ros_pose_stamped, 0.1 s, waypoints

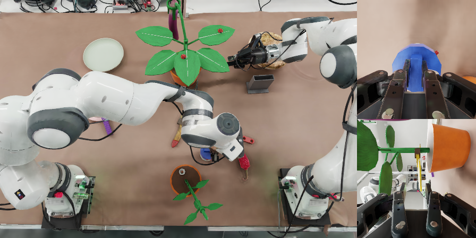R 537 -215 162, -22 97 1, -1 1 -100, 36. L 124 -120 101, 1 -2 -100, -100 0 -1, 15. Camera -84 17 1053, 35 1 -94, 0 -100 -1
right_pose: {position: {x: 0.5367, y: -0.2153, z: 0.1622}, orientation: {x: -0.700, y: -0.078, z: 0.082, w: 0.705}}
right_gripper: {position: 0.0361}
left_pose: {position: {x: 0.1241, y: -0.1201, z: 0.1015}, orientation: {x: 0.706, y: -0.708, z: 0.010, w: 0.006}}
left_gripper: {position: 0.0151}

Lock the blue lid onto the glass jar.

right_pose: {position: {x: 0.5367, y: -0.2158, z: 0.1621}, orientation: {x: -0.700, y: -0.078, z: 0.082, w: 0.705}}
left_pose: {position: {x: 0.1263, y: -0.1179, z: 0.0986}, orientation: {x: 0.707, y: -0.707, z: 0.018, w: 0.006}}
left_gripper: {position: 0.0327}
